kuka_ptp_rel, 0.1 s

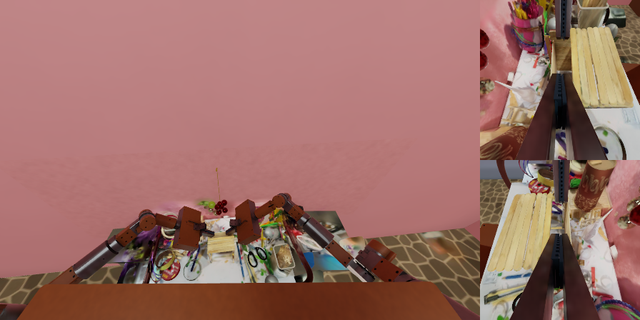R joints 133 -85 -137 -67 69 73 -59, 395 42 139, -6 67 -74, 100 9 0, 0. L joints -96 -69 130 -107 -52 63 46, 390 126 132, 8 -73 -68, -99 -10 0, 0. Torso joints 90. Base. Camera 55 1 871, 75 -1 -66, -1 -100 1

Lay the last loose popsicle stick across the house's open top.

R: PTP_REL {A1 0.21, A2 0.00, A3 0.12, A4 -0.33, A5 0.00, A6 0.34, A7 0.34}
L: PTP_REL {A1 -0.18, A2 0.05, A3 0.00, A4 -0.47, A5 0.00, A6 0.32, A7 -0.44}
